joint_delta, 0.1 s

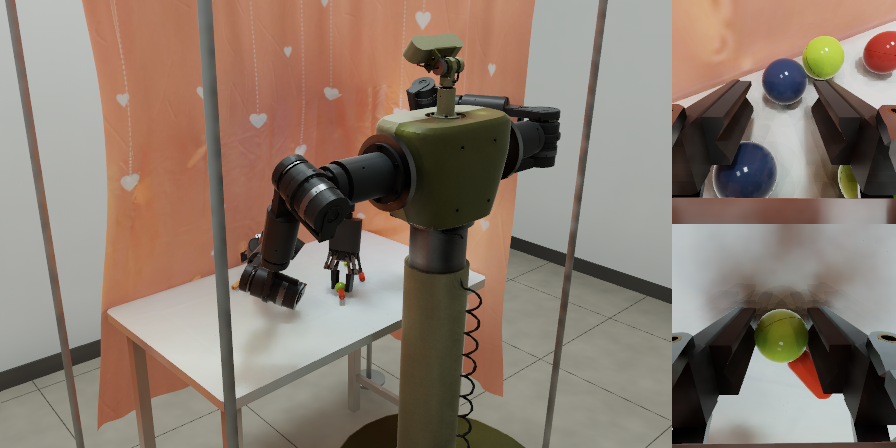R joints 0 112 -29 -61 -68 -58 -33, 354 -3 27, -9 15 -98, -94 -34 4, 33. L joints -113 -94 145 -71 18 42 -44, 664 80 29, 74 -34 -58, -42 -91 0, 40. Camera -988 1149 863, 72 -60 -34, -64 -77 0

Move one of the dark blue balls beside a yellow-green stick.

R499497499488498510503492 L502495498505509500495503
